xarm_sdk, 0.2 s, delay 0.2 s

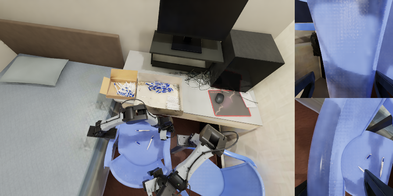R -250 -49 329, 0 57 -82, 89 38 26, 59. L 94 -185 129, -9 -54 -83, 1 84 -55, 85. Camera -194 -7 1210, 48 3 -87, 10 -100 2
right.set_servo_cartesian([-250.2, -49.3, 328.8, 162.3, -30.5, 122.3])
right.set_gripper_position(512)
left.set_servo_cartesian([93.9, -185.2, 129.0, -146.8, -4.2, 176.5])
left.set_gripper_position(734)

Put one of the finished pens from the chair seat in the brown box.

right.set_servo_cartesian([-258.0, -73.0, 373.9, 164.4, -30.8, 121.8])
right.set_gripper_position(519)
left.set_servo_cartesian([75.9, -154.2, 165.5, -146.2, -8.2, 175.3])
left.set_gripper_position(735)
